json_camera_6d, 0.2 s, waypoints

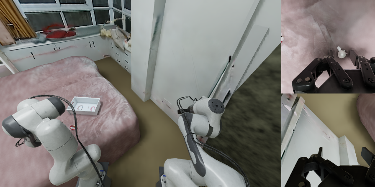R 328 140 811, 1 25 97, -100 -3 2, 88. L -781 416 1013, -4 68 73, -43 65 -63, 43. Camera 1080, 3 -69 -73
{"right": {"position": [0.328, 0.140, 0.811], "rotation": [-0.030, 0.967, -0.254, -0.999, -0.026, 0.019], "gripper": 0.088}, "left": {"position": [-0.781, 0.416, 1.013], "rotation": [0.904, 0.335, -0.267, -0.426, 0.649, -0.630], "gripper": 0.043}}

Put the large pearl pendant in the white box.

{"right": {"position": [0.328, 0.140, 0.811], "rotation": [-0.030, 0.967, -0.254, -0.999, -0.026, 0.019], "gripper": 0.088}, "left": {"position": [-0.782, 0.419, 1.015], "rotation": [0.904, 0.332, -0.269, -0.425, 0.646, -0.633], "gripper": 0.039}}
